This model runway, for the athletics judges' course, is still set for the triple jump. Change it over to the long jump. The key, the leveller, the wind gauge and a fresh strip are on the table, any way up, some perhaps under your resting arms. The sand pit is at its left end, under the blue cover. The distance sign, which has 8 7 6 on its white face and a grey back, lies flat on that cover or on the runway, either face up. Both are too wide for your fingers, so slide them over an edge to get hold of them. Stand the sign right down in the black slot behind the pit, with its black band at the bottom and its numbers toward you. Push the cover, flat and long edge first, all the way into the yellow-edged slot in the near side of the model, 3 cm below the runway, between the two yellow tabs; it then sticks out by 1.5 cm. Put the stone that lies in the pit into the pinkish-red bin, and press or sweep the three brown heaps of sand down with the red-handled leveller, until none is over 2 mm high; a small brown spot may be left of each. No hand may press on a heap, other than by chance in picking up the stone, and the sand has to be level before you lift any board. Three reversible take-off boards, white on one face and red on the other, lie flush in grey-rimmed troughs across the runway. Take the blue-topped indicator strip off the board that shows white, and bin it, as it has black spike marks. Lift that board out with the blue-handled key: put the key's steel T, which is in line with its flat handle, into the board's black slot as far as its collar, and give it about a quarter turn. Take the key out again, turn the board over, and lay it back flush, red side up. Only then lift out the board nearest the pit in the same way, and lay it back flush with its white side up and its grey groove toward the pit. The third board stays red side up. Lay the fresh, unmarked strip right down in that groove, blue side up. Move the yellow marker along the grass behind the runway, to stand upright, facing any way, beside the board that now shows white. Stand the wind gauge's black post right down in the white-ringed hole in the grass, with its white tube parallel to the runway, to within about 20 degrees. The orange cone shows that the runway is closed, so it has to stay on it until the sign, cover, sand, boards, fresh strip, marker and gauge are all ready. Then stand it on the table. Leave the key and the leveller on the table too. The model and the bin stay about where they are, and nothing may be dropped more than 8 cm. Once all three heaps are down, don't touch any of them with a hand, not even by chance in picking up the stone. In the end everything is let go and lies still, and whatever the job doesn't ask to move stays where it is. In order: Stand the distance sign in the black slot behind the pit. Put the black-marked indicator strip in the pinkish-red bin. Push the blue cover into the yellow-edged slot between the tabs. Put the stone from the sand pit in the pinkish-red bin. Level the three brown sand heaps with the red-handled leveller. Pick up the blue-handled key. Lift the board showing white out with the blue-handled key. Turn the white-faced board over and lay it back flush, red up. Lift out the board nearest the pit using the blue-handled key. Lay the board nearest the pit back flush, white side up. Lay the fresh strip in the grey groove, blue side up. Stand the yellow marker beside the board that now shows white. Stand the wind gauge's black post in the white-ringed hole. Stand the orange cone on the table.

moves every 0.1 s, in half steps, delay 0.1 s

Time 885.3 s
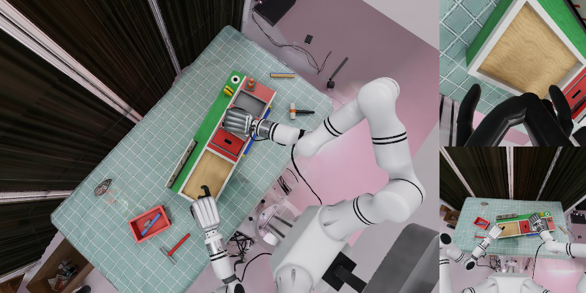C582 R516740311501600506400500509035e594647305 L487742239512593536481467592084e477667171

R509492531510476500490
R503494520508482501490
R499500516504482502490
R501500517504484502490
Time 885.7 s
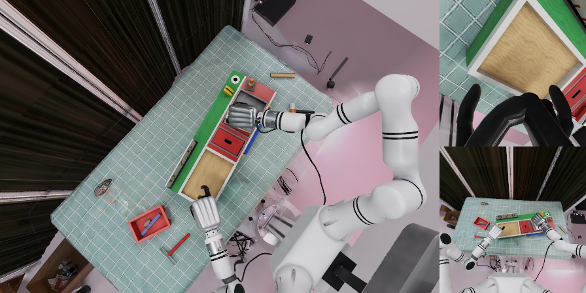C582 R519741317500600510400501492035e606648308 L487742239512593536481467592084e477667171

R500500513504490502490
R496504505503492500490
R492504503501494502490
R492502503
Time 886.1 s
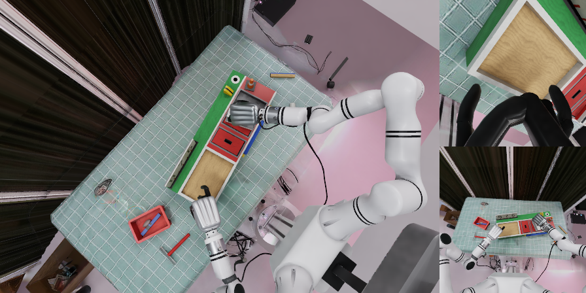C582 R520743319500599510401502487035e610651309 L487742239512593536481467592084e477667171

R493504501
R494502499
R498500497
hold
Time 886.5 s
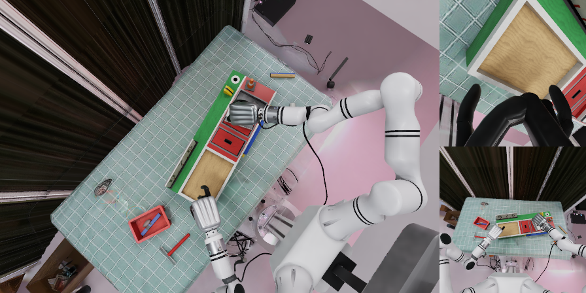C582 R519743319499599511401500487035e610653309 L487742239512593536481467592084e477667171

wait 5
R500500497500504500490
R502500499500508500490
R504500502500516500490
R505500504500522500490
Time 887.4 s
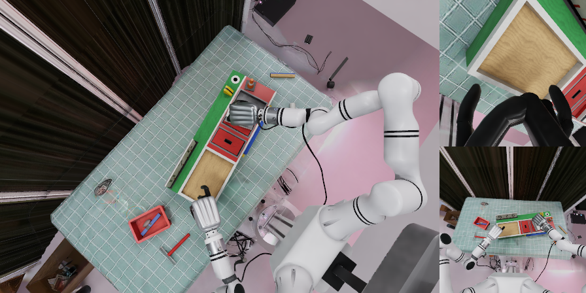C582 R519743319499599512400500490035e608652309 L487742239512593536481467592084e477667171

R506500505500526500490
R506500505500526500490
R504500505500526500490
R504502505502526499490
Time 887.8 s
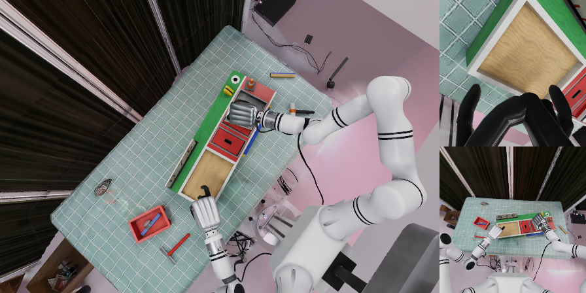C582 R520743319501599511400500506035e601651308 L487742239512593536481467592084e477667171

R504502505502526499490
R504500505502526499490
R504500505502526499490
R505502504500526500490
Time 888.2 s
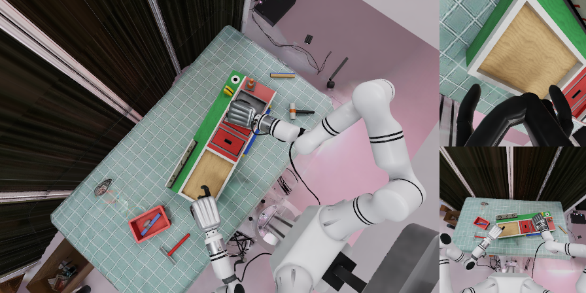C582 R520743319503599511403500523035e592652306 L487742239512593536481467592084e477667171

R505502504499520498490
R505500504500516497490
R504500502502508499490
R504502502
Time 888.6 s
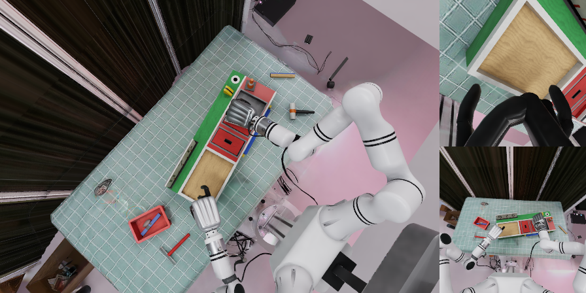C582 R520743319504599510406500535035e587653304 L487742239512593536481467592084e477667171

R504500502
R504500502
R505500504
R502500503
R502500503
R502500503
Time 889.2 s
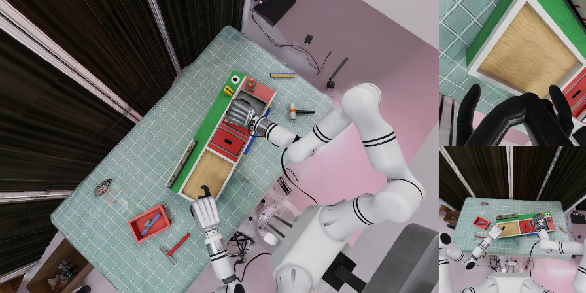C582 R520743319504599511406500535035e586653304 L487742239512593536481467592084e477667171

R502500503
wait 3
R501496502
R501490502
R500484500
R494480499
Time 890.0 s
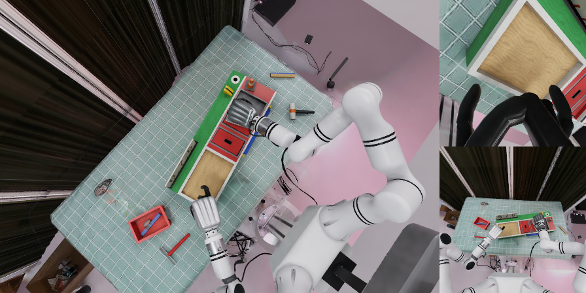C582 R521743320506599510407502536035e587652304 L487742239512593536481467592085e477667171

R489474499496500505490
R489470499492502506490
R490460503484508512490
R492454503475510517490
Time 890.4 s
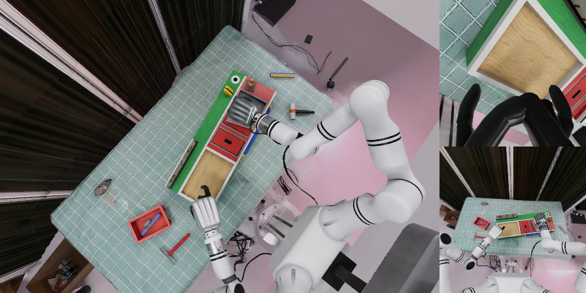C582 R522739320503600503408502539035e590647304 L487742239512593536481467592085e477667171

R491466505484506512490
R491484502496502505490
R489494496
R489492499
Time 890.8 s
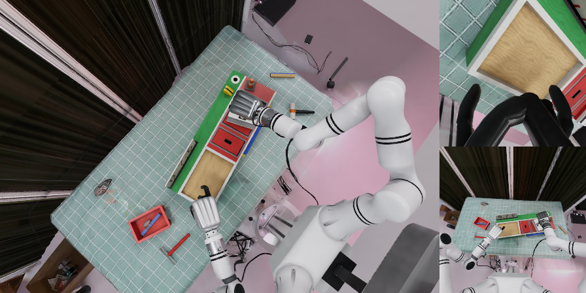C582 R522736321499600496409501542035e595644304 L487742239512593536481467592085e477667171

R489492499
R489492499
R492494499
R494496499
hold
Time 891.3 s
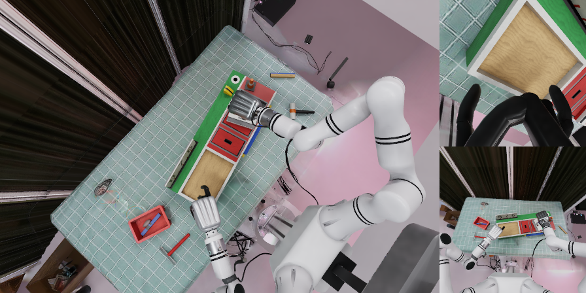C582 R521735320498600496409500542035e594644304 L487742239512593536481467592085e477667171

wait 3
R486502473494502502490
R474504447488506504490
R478504456492504503490
R481506459492506503490
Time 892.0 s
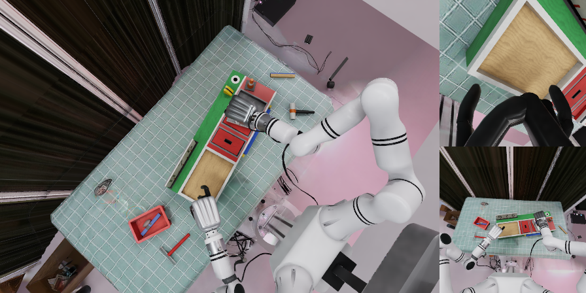C582 R517735313495600492410500544035e590645303 L487742239512593536481467592085e477667171

R480506455490508503490
R480506458491504502490
R485510471494504502490
R488514474494504502490
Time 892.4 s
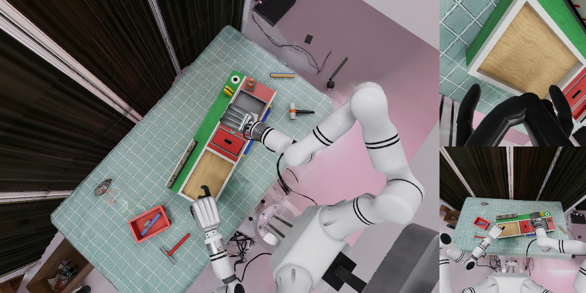C582 R513736306493599487412500548035e584647301 L487742239512593536481467592085e477667171

R488514471496504501490
R492508481
R496510488
R497514492
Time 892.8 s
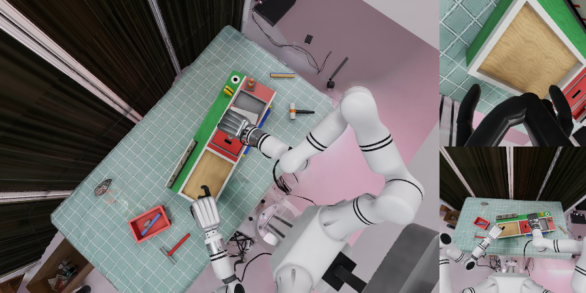C582 R511738302492598485413500549035e580650300 L487742239512593536481467592085e477667171

R497514492
R497514492
R498512494
R498514494
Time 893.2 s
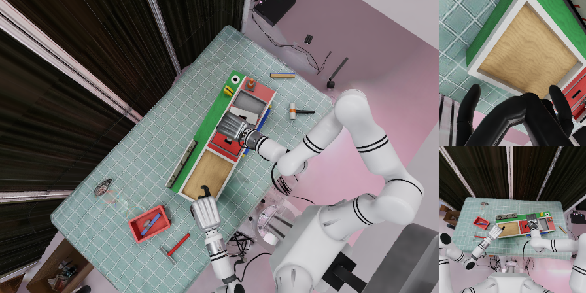C582 R510741301492598485413500549035e578652300 L487742239512593536481467592085e477667171

R498510497
R500506500
R501500502
hold
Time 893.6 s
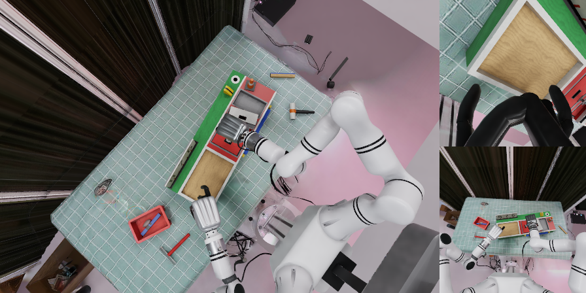C582 R510742300492598485413500549035e576654299 L487742239512593536481467592085e477667171

hold
R499502496508500494490
R497504490519500488490
R494506482523500487490
R495508484523500487490
R495506486525500486490
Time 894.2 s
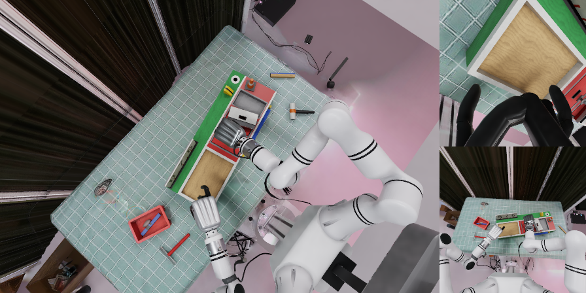C582 R508743298500600499413500549035e567656292 L487742239512593536481467592085e477667171

R493506485523500484490
R497506490514500492490
R502506496
R502504503
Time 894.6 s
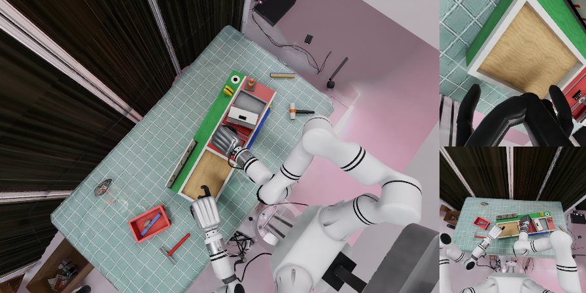C582 R508744296506599510413500550035e560658285 L487742239512593536481467592085e477667171

R500504500
R500510500
R500516500
R501518502
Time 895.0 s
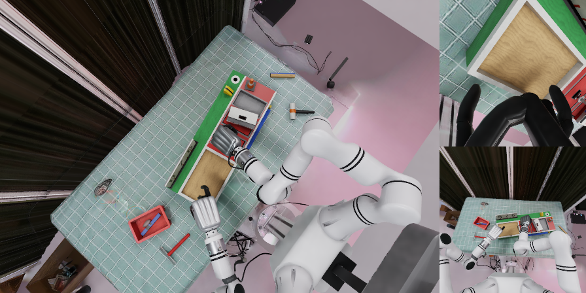C582 R508745296506599510413500550035e560659284 L487742239512593536481467592085e477667171

R502518499
R502516499
R502516499
R501510502
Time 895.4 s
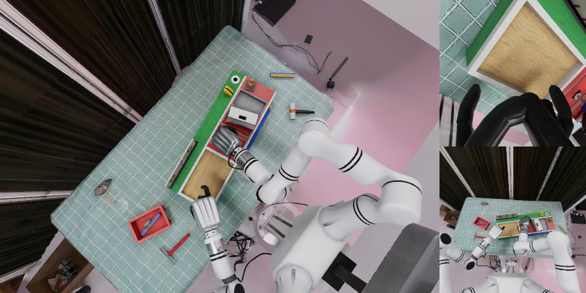C582 R508748296506599510413500550035e559661284 L487742239512593536481467592085e477667171

R500506500
R502504499
R502504499
R502504499
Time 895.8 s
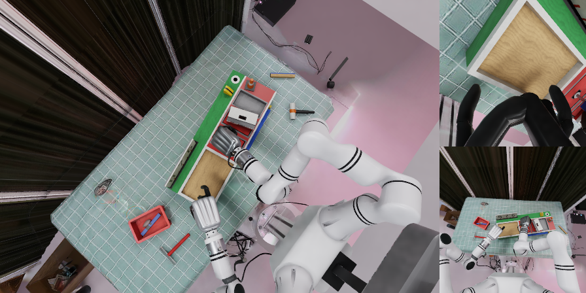C582 R507748296506599510413500550035e559662284 L487742239512593536481467592085e477667171

R502504499
R502504499
R502504499
R502504499
R502504499
R502504499
R502504499
R502504499
R502504499499500498533
R502504499499500498533
R502504499499500498523
R501500502500500500507
hold
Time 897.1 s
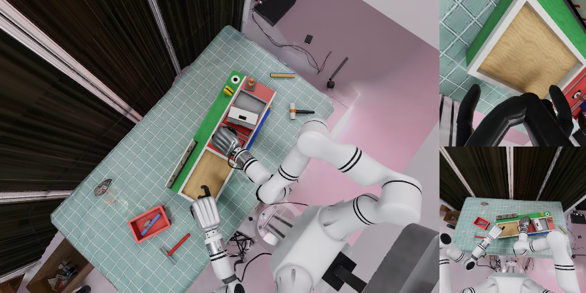C582 R508749296506599510413501549055e559662284 L487742239512593536481467592085e477667172

hold
hold
R500480500 L508492527495504504500
R500460500 L519484554489508506500
R498450501500500503500 L528478572488510507500
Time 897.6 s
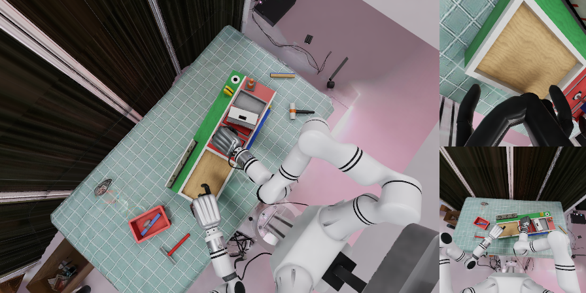C582 R508746296507599509413501549055e560660285 L489740244510594532484470594085e478665175

R498466501 L517488545491506505500
R513482513496498508531 L522490544494506505500
R527488522494498515531 L526490553492508506500
R535488536494498518518 L538484569493512508500
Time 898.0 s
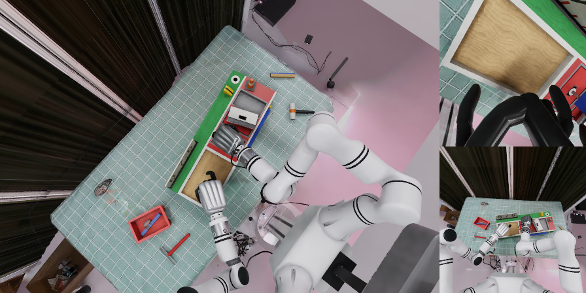C582 R510741297500600506413497548081e564656289 L493738254507596526490475596085e482658185

R521490524497498512505 L525490542495506506500
R526492528497498512500 L528492542496506505500
R535494531492496519500 L534496550495508506500
R547494547492496519500 L545490564496510508500
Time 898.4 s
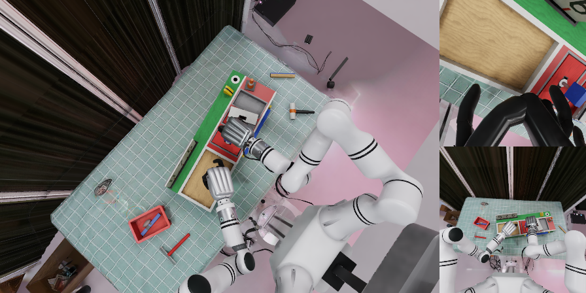C582 R516740303488599501412489547083e573655297 L499736264503597522497478597085e487654193

R529496531494496512500 L531496539496506505500
R531494529494496512500 L532498541498506507500
R540492535491494517500 L536500550496506511500
R556492553491496517500 L551498562497510510500
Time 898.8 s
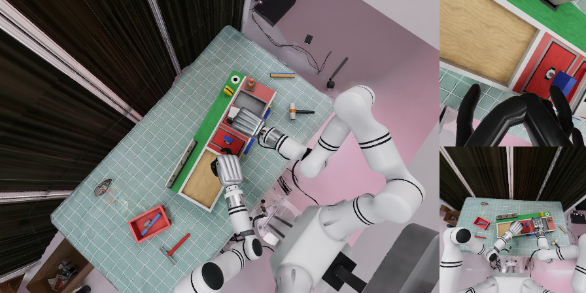C582 R522739308479598495412483545083e585655304 L504735272499598520501480598085e492653200

R536494533494496512500 L535500539496506505500e523502523
R536492530495496509500 L531504537498506507500
R543488532490494513500 L538506549497508510500
R559486550491496512500 L548506559496510511500
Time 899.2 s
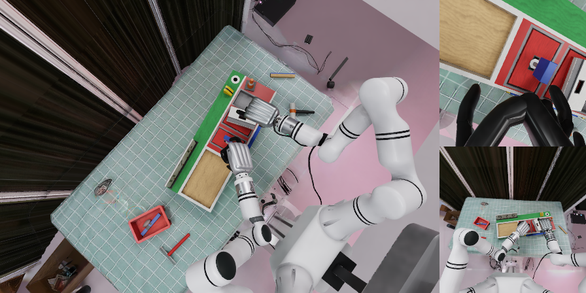C582 R530737315469594488413477544083e602652308 L511735282493598518507482598085e499653206

R540492532495496506500 L535504539498506507500
R541490527494494502500 L532510538498506507500
R551484526488492504500 L534516550496508511500
R568482541492494503500 L547516560497510512500
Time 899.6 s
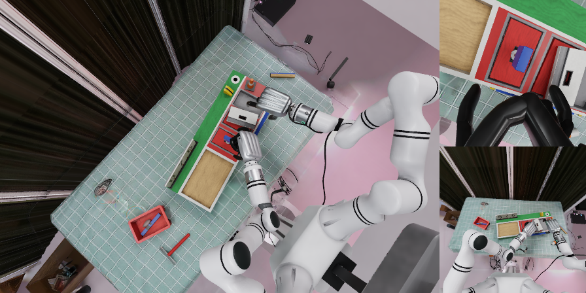C582 R539735321464591479414475544083e617646307 L518737292487598517513485598085e507655212

R545492526497494500500 L532512538496506508500
R545492513496492501500 L529516538496508508500
R556488504489490506500 L525522552495508514500
R571488510492490503500 L533526555494510515500
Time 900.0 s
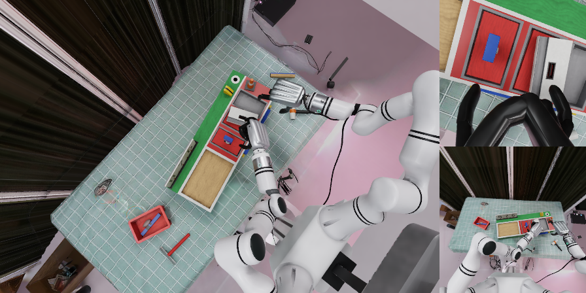C582 R551732326461587470413475542083e627640303 L524739303479596516521489597085e517658217

R549492505496490501500 L525522536495508509500
R537494499498492504500 L516520531495506506500
R534496494496492508500 L509522531493506508500
R534500494495494506500 L512520529493506508500
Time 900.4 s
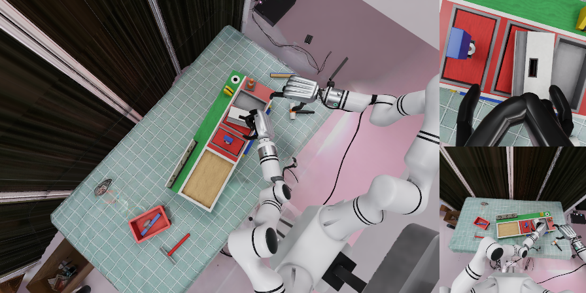C582 R560730326460584464411474538083e632639301 L528743311473595514526494596085e524663219

R525498493496494505500 L509518521495504506500
R521498494496496505500 L508514517496504505500
R518500496498496504500 L505512514
R512500496 L506510511497502502500
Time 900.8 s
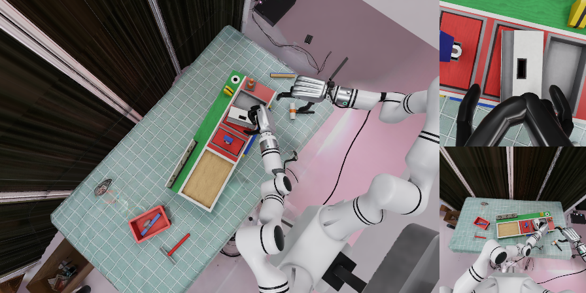C582 R564730325458582461411472536084e634640300 L529746315470595512528497596085e528666220

R510500497497496502500 L505508509497502502500
R510498497 L506508511497504502500
R513500497500498503500 L503508510
R510498497 L505508509497502502500
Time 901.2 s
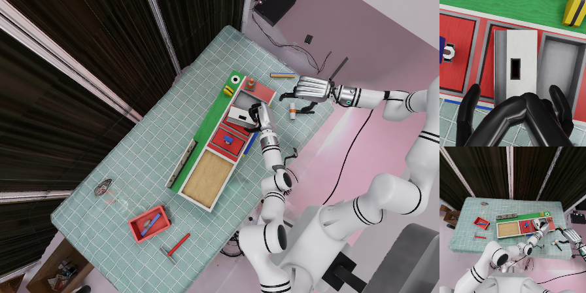C582 R566730324458581459411471535084e635641300 L529747317468594511530499595085e530668220

R506500498 L504506505
L503504500
hold
hold
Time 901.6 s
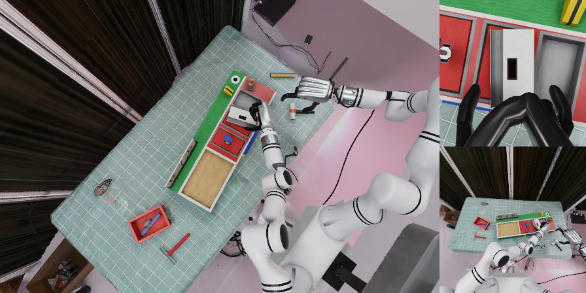C582 R567730324457580459411471535084e636642300 L530748318468594510531500595085e531670220

hold
L500514500
L497526500
L497530500
L497524500
L498512501
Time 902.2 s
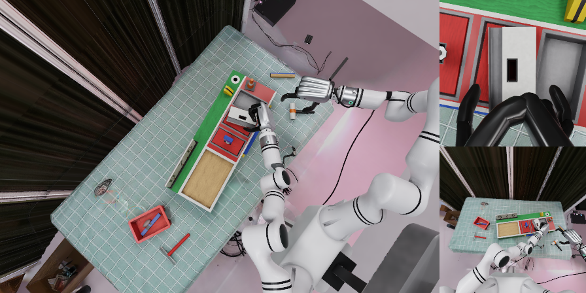C582 R567730324457581459411471535084e636642300 L529752318468594510531500595085e532673220

L497510500
L498510501
L497514500
L497514500
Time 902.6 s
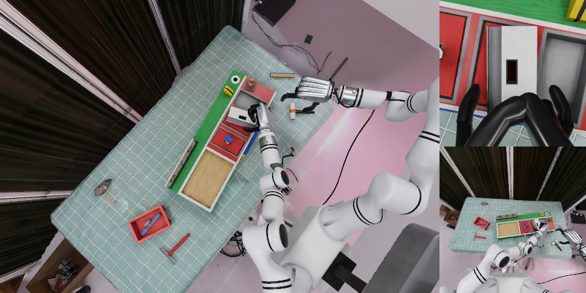C582 R567730324457581459411471535084e636642300 L529754318468594510531500595085e533676219

L497514500
L500510500
L500506500500500500460
L498502501501500502460
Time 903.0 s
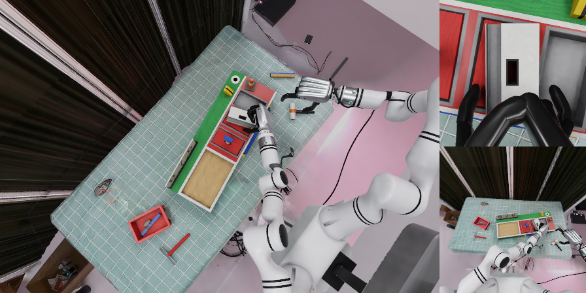C582 R567730324457580459411471535084e636642300 L529756318468594510531500595077e533678219

L498500501501500502460
L500500500500500500460
L500500500500500500460
L500500500500500500460
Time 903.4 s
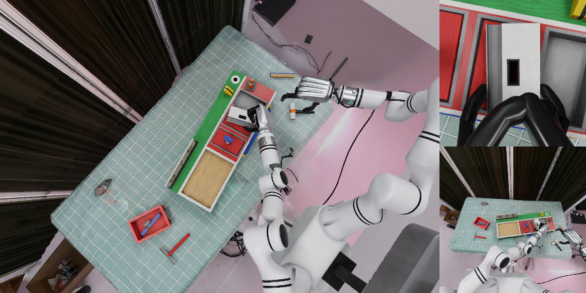C582 R567730324457580459411471535084e636642300 L529756318467594510531500595063e533678219

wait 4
L497474500500498497490
L496446498
L482428504510496487490
L471430502519494475490
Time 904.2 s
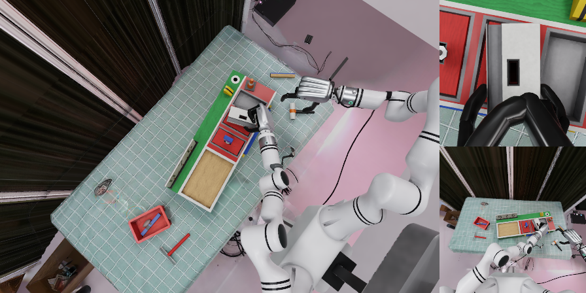C582 R567730324457580459411471535084e636642300 L529751317471595510530499595063e529672219

L461440495518494471490
L459440493519494470490
L458440492521492468490
L461444489520494467490
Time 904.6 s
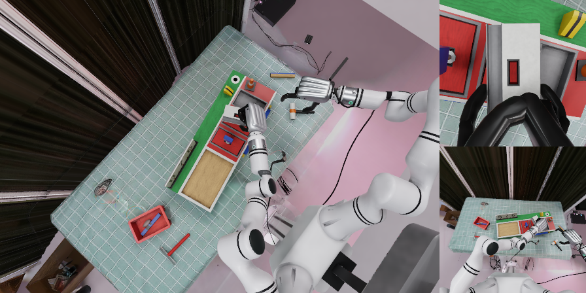C582 R567730324457580459411471535084e636642300 L523740316491597521523481595063e514666215

L463446485517496467490
L461446482518496468490
L463448478517496467490
L464452477517496467490
